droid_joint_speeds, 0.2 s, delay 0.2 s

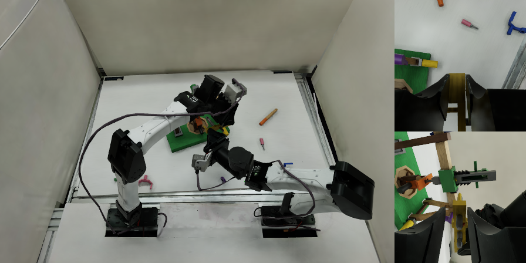R joints 64 71 31 32 22 -74, 247 -5 234, 73 67 -12, 23 -9 97, 29. L joints -45 108 101 -35 20 4, 318 -90 232, 27 -73 -63, -87 -46 16, 21. Camera -191 23 964, 53 2 -85, -1 -100 -3

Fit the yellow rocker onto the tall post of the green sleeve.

[-0.01, 0.00, 0.01, 0.00, -0.01, 0.00, 0.66, 0.00, 0.00, 0.00, 0.00, 0.00, 0.00, 1.00]
